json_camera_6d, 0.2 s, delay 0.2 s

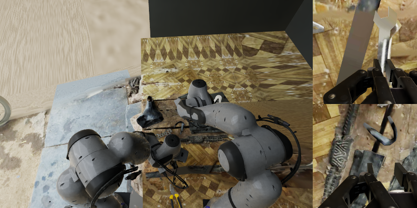R 219 85 1207, 2 55 83, -35 -78 52, 42. L 90 358 1144, 5 55 83, -39 -76 52, 16. Camera 1214, -2 -55 -83
{"right": {"position": [0.219, 0.085, 1.207], "rotation": [-0.935, 0.306, -0.180, -0.354, -0.776, 0.522], "gripper": 0.042}, "left": {"position": [0.090, 0.358, 1.144], "rotation": [-0.921, 0.348, -0.178, -0.388, -0.759, 0.522], "gripper": 0.016}}

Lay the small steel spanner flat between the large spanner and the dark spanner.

{"right": {"position": [0.219, 0.085, 1.208], "rotation": [-0.935, 0.305, -0.179, -0.353, -0.776, 0.522], "gripper": 0.042}, "left": {"position": [0.075, 0.311, 1.179], "rotation": [-0.914, 0.347, -0.209, -0.405, -0.754, 0.517], "gripper": 0.000}}
